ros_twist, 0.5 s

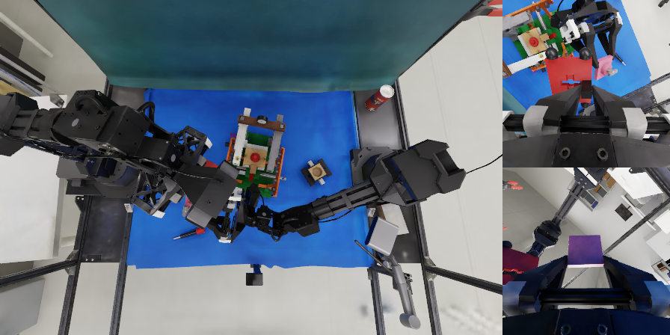R -142 130 255, 17 98 9, -75 19 -63, 52. L -91 126 377, -12 -12 -98, -87 50 5, 15. Camera -147 15 801, 21 -2 -98, 2 -100 2

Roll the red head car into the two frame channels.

right_twist: {linear: {x: 0.100, y: -0.066, z: 0.071}, angular: {x: 0.73, y: 0.94, z: -0.24}}
right_gripper: {position: 0.011}
left_twist: {linear: {x: 0.000, y: 0.000, z: 0.000}, angular: {x: 0.00, y: 0.00, z: 0.00}}
left_gripper: {position: 0.000}
